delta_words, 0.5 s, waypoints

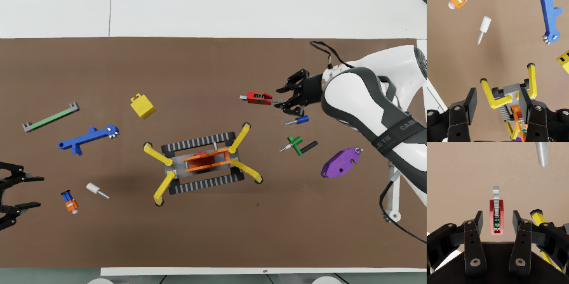R 215 679 220, -51 86 8, -18 -2 -98, 48. L -385 485 -53, 33 94 3, 11 -7 99, 53. Camera 748, 0 99 11, 100 0 0

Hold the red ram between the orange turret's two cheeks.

R left 1 near 2 tipaway 1 close 1 L left 5 down 4 away 5 cw 1 close 1
